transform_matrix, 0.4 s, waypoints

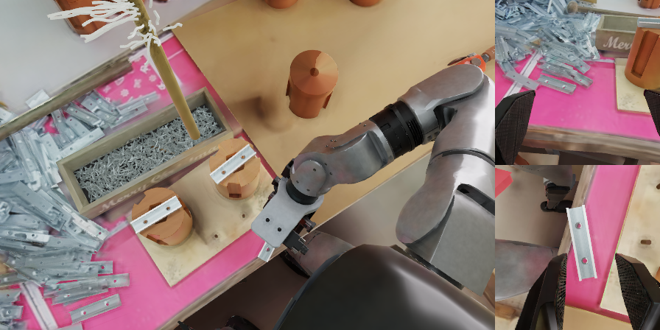R 140 -89 53, 0 46 -89, 100 -1 -1, 35. L 163 150 125, 95 -12 -31, -13 -99 -2, 82. Camera 119 16 756, 17 -21 -96, -79 -62 0
right matrix: 0.016 1.000 0.002 0.140 0.888 -0.015 0.459 -0.089 0.459 -0.006 -0.888 0.053; gripper: 0.035
left matrix: 0.300 -0.129 0.945 0.163 -0.060 -0.991 -0.116 0.150 0.952 -0.022 -0.305 0.125; gripper: 0.082

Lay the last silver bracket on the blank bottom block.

right matrix: -0.014 0.999 -0.029 0.136 0.888 0.026 0.459 -0.078 0.460 -0.020 -0.888 0.014; gripper: 0.036
left matrix: 0.301 -0.128 0.945 0.163 -0.061 -0.991 -0.115 0.150 0.952 -0.023 -0.306 0.124
